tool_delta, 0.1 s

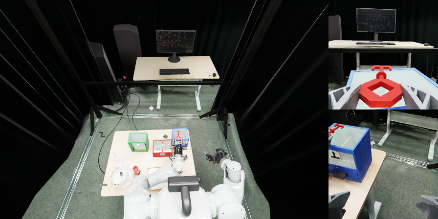R 352 1032 430, -27 57 77, 94 0 33, 79. L 115 1095 575, 9 1 100, 100 -1 -9, 42. Camera 1274, -1 77 64, 100 1 0

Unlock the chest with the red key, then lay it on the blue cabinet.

L493501500500500500458
